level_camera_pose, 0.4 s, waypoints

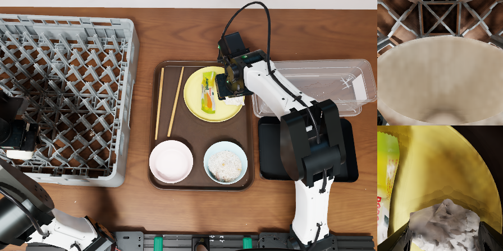R 126 861 413, -4 98 22, 98 0 17, 53. L -425 772 225, 3 100 2, 100 -3 -5, 87. Camera 896, 0 94 33, 100 0 0
R532715353496598522598500517053 L394693306503600502600497495087

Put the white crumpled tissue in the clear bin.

R531716354496597522598500517038 L402675305501600505600499491082
